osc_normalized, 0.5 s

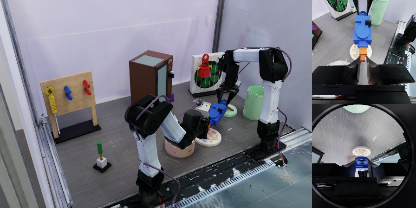R 266 -257 130, -12 22 -97, -87 -49 0, 38. L 152 -58 115, 47 -86 -21, -87 -49 2, 16. Camera -624 606 853, 75 -40 -52, -47 -88 0

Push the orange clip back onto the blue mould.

[-0.005, -0.007, -0.006, -0.002, 0.008, -0.008, 1.00, 0.001, -0.001, -0.005, 0.000, 0.000, 0.000, 1.00]
